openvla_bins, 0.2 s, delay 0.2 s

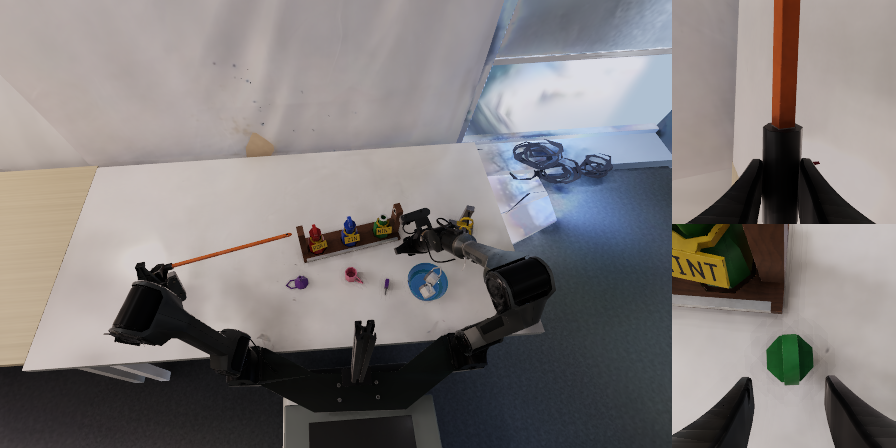R 237 60 1069, -12 14 98, 94 -31 16, 41. L -500 134 1000, -13 -54 83, 14 82 55, 20. Camera 1031, -3 -52 -86

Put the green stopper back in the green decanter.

127 127 133 128 127 128 104 128 128 128 128 128 128 0
